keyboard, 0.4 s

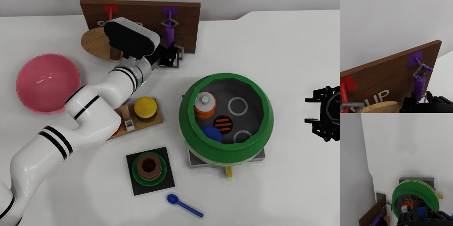R 249 749 250, -27 88 39, 0 40 -92, 31. L -10 906 460, 37 62 69, 88 0 -48, 28. Camera 1040, 0 95 31, 100 0 0

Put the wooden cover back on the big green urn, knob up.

L> a43 r30 s18 k6 q9 j1 z14
